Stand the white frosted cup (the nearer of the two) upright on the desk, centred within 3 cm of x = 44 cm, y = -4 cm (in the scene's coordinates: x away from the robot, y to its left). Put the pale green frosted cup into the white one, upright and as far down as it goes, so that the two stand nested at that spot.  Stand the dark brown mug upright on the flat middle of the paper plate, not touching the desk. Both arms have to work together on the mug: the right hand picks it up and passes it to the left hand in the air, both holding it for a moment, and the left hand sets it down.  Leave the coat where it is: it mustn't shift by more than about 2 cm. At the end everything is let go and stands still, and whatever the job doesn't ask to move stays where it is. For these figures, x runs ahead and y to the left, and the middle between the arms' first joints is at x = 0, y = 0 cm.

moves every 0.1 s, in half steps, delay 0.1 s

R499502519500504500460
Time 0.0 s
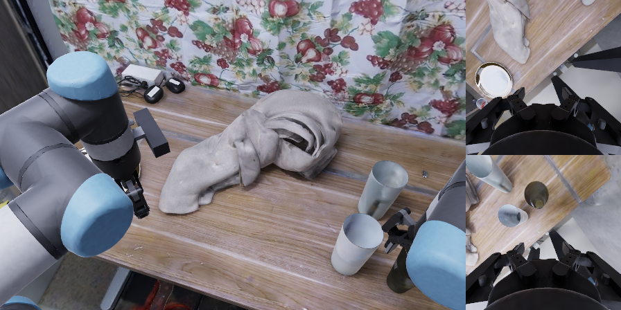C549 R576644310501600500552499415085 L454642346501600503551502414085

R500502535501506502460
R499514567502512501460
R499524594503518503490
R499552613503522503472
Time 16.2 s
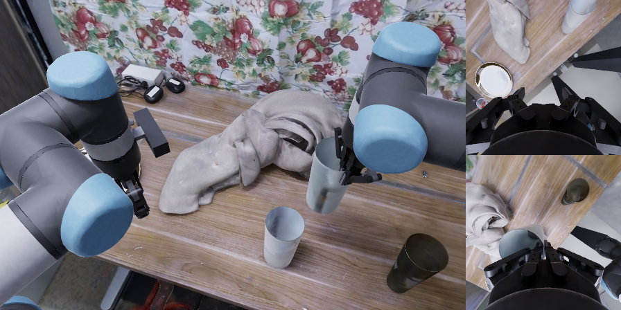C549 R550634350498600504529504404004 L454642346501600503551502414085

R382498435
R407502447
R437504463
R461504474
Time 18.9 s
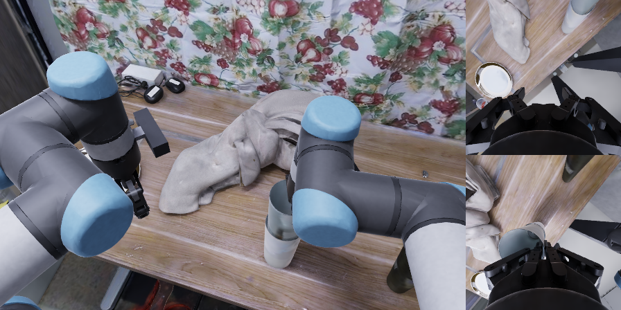C549 R534659341499600504529505404004 L454642346501600503551502414085

R502570499
R502550499
R502534499
R502522501
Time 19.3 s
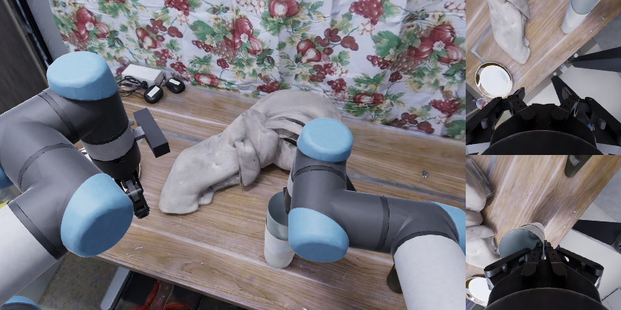C549 R534667341499600505529505404004 L454642346501600503551502414085

R502514501
R502508501
R502506501
R502504499
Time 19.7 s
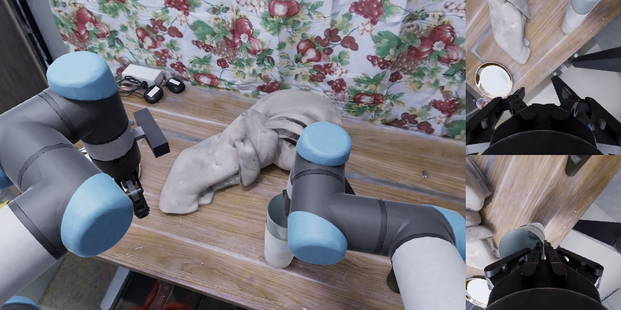C549 R534668341499600504529505404004 L454642346501600503551502414085

R502504499
hold
R502504499
R502504499
R500500500
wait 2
R499496498
R499494498
R499492498
R499490498
R500488500
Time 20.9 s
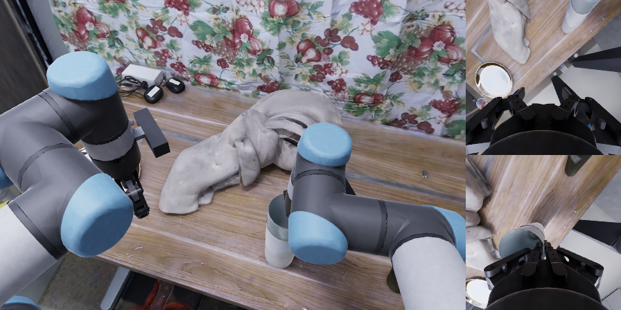C549 R534669341499600504529504404004 L454642346501600503551502414085

R498488501
R498490501
R498490501
R498490501502500499538
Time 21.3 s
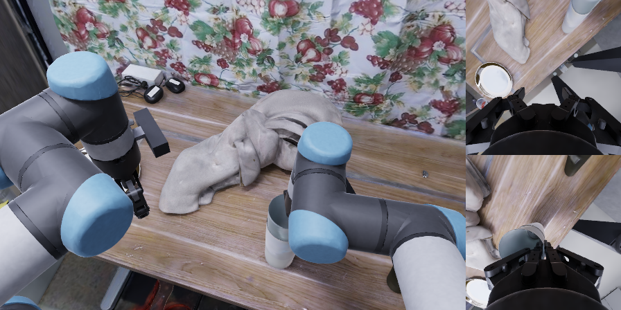C549 R534668341498600503529504404004 L454642346501600503551502414085

R498490501502500499538
R498490501502500499538
R498492501502500499538
R500474500500500500525
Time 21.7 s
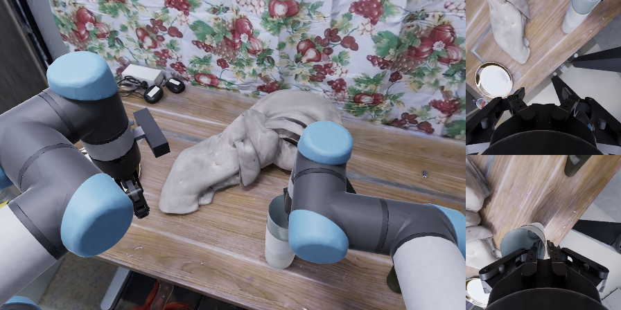C549 R534667341499600504529504404032 L454642346501600503551502414085

R500458500500500500509
R501436498
R501420498
R515424493
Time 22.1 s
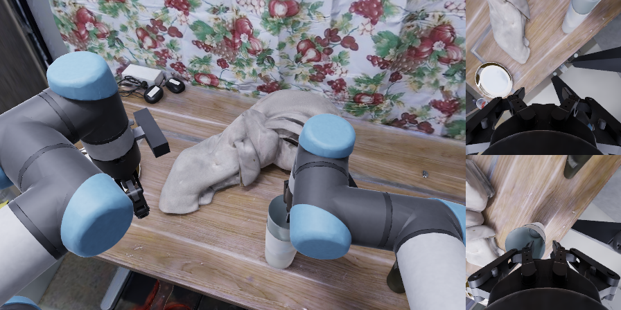C549 R534662341499600504529505404042 L454642346501600503551502414085

R526434490
R561450482
R593464474
R634480466
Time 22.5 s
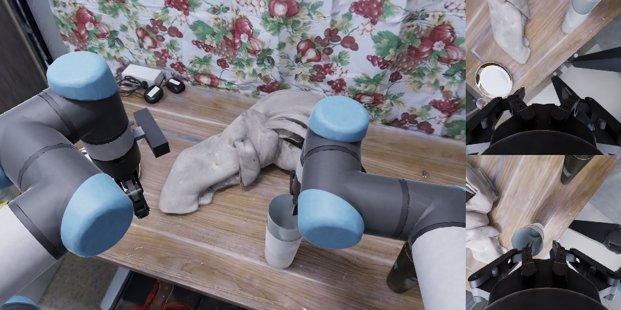C549 R539654340499600504529504404042 L454642346501600503551502414085

R665490457502500501500
R690506451
R705520445
R710534443502500501500
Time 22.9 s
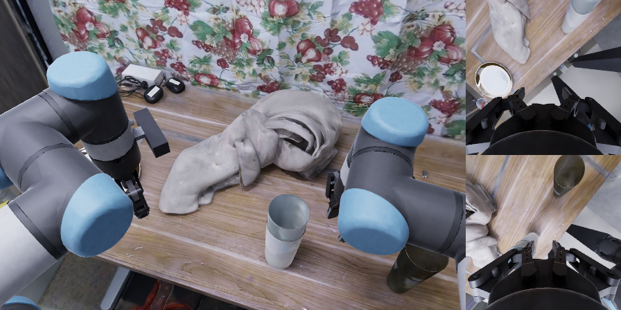C549 R559652335499600505529506404042 L454642346501600503551502414085

R714544440505500503500
R704552443
R695556446
R669556451
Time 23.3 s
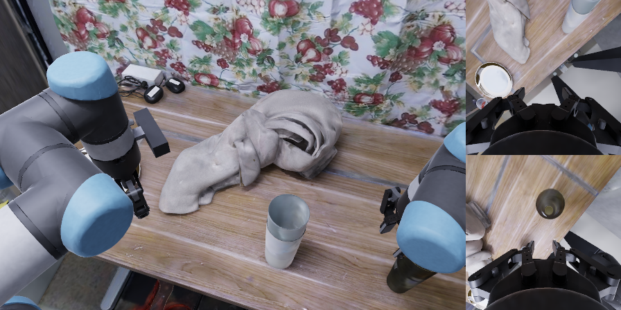C549 R584656329498600507529507404042 L454642346501600503551502414085

R650554457502500501500
R617546467
R594540474
R561530482
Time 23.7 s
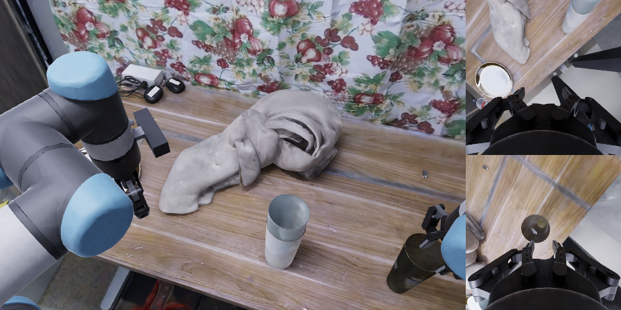C549 R601661324498600508529508405042 L454642346501600503551502414085

R538522488
R520518492
R509514495
R503512497
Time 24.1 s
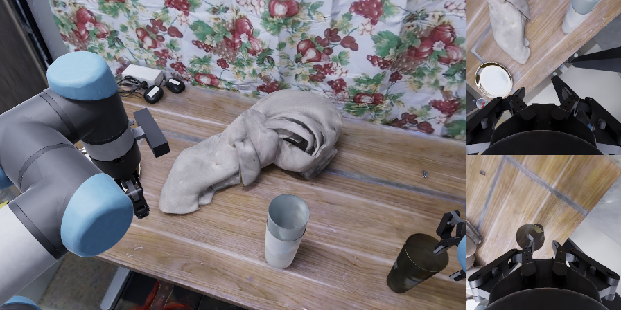C549 R606663323499600509529509405042 L454642346501600503551502414085

R501512498
R502510499
R500508500
R500504500
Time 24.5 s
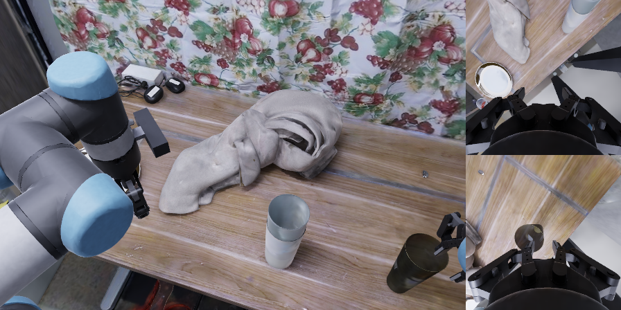C549 R606664322498600508529509405042 L454642346501600503551502414085

hold
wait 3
R501514502
R501528504
R500544506502500499500
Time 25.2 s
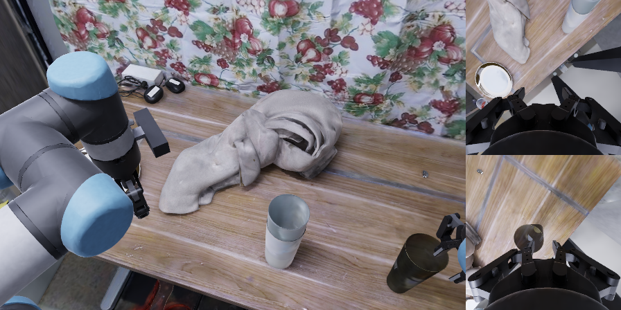C549 R606665323498600508528509405042 L454642346501600503551502414085

R500556506
R498564507
R498568507
R496564507
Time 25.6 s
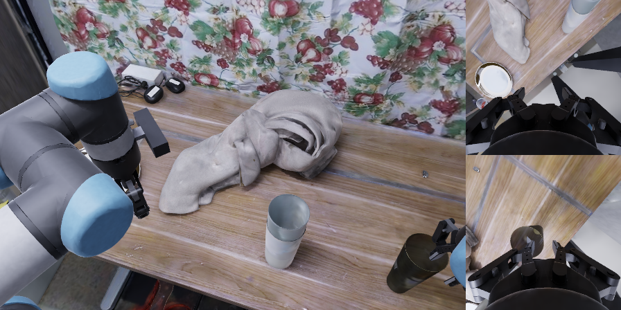C549 R606672323498600509528509405042 L454642346501600503551502414085

R496560507
R495544506
R497528503
R497516503
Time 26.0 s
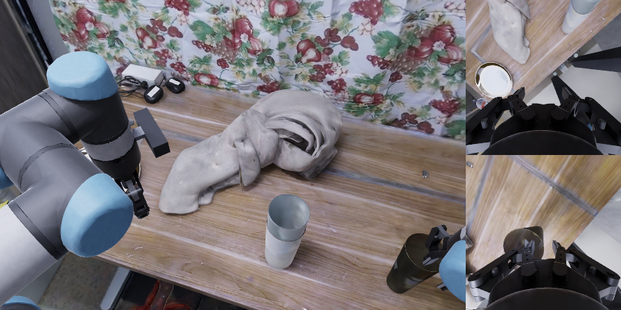C549 R606678324498600509528509405042 L454642346501600503551502414085

R499508502
R498504501
hold
hold
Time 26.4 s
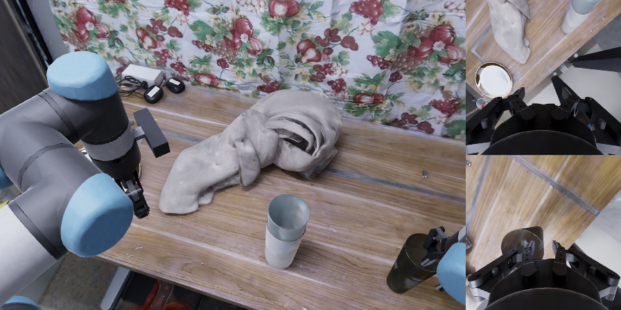C549 R606679324498600509529509405042 L454642346501600503551502414085

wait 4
R500500500501500502460
R500500500501500502460
R500500500501500502460
hold
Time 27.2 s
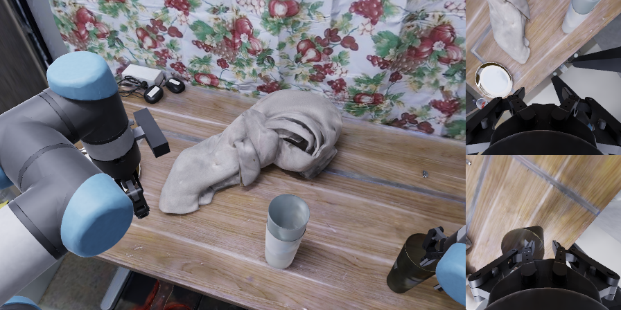C549 R606679324497600509528510405027 L454642346501600503551502414085

R502498499500500500473
R502498499500500500488
R502498499500500500495
R502498501500500500495
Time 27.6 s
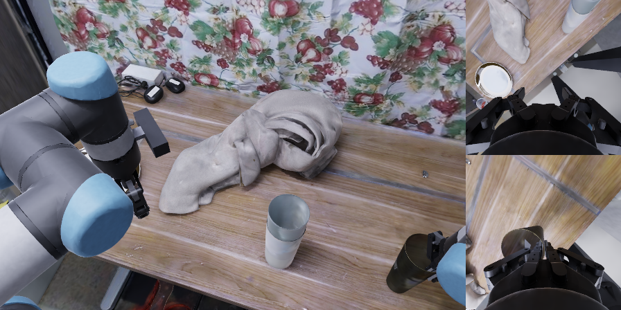C549 R606679324497600509528510405005 L454642346501600503551502414085

R502498501500500500495
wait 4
R500482500 L508498506505498494500
R500462500 L514496511507498489500
R488442508 L527492519513494481500
R478426517 L535488527520494475500
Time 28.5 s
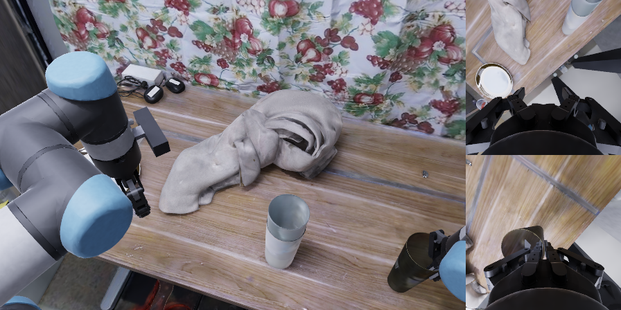C549 R606677324497600509528510405005 L456641347504600505551502414085

R454408535 L543486533524492470500
R432394552 L548484536528490467500
R409376571 L551482539529490464500
R389362583 L552482541530488462500
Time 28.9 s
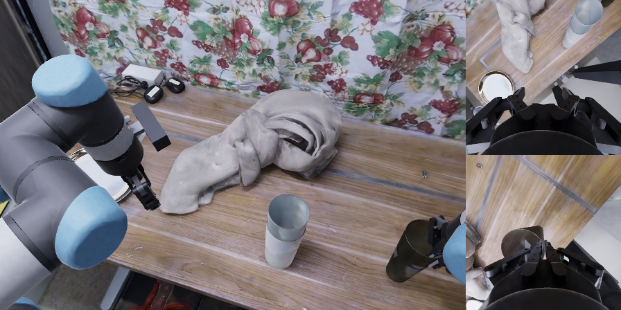C549 R600666329496600509528510405005 L461640351516597516555504416085

R378350593 L554482540530488462500
R371344597 L554480540530488460500
R365342599 L556480540530490460500
R363344600 L556480540532490459500
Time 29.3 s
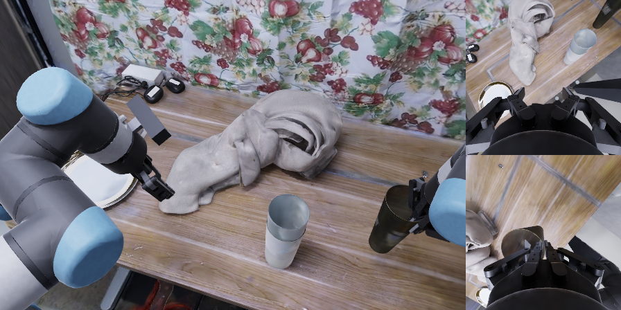C549 R586648340497600509528510405005 L467637356530591529560506420085

R355352600 L556480540532490461500
R346360601 L556480540532490461500
R333376596 L554480540530490462500
R322390595 L554480540530490462500
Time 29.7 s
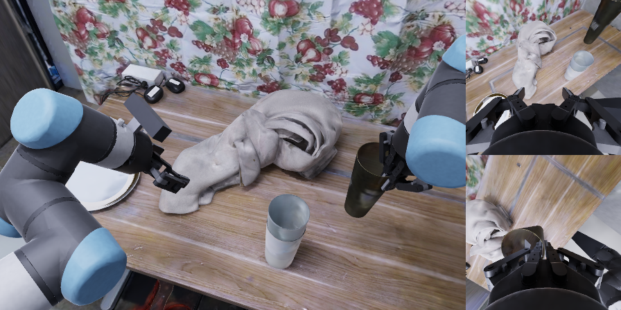C549 R569630353497599509528510405005 L474635361543580542564506423085

R309412589 L554480540530490462500
R299430583 L554480540530488462500
R291452577 L554482540530488460500
R285470571 L554482540530488460500
